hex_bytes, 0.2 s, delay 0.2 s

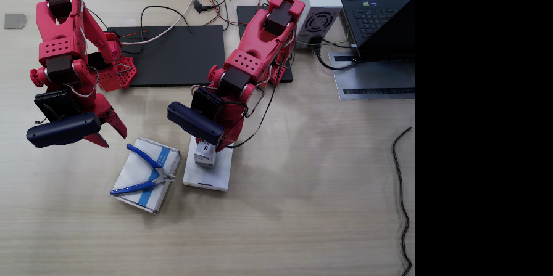R -172 407 146, 7 96 -28, -79 -12 -60, 30. L 9 418 139, -14 96 -26, 95 6 -30, 29. Camera 511, 1 94 34, 100 -1 0

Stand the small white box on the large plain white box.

800800800800800800BC5800800800800800800CB5
